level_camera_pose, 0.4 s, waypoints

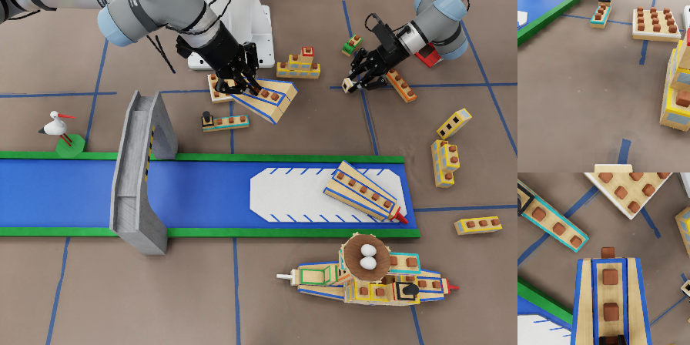R 18 615 502, 56 83 -6, 53 -30 79, 14. L 308 774 657, -66 71 -24, -34 0 94, 31. Camera 791, 4 91 42, 100 -5 0
R504654376556583494553470579014 L577694414434571476466500594031

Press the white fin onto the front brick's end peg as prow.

R504654376556583494553470579000 L577686414434571476466500594000
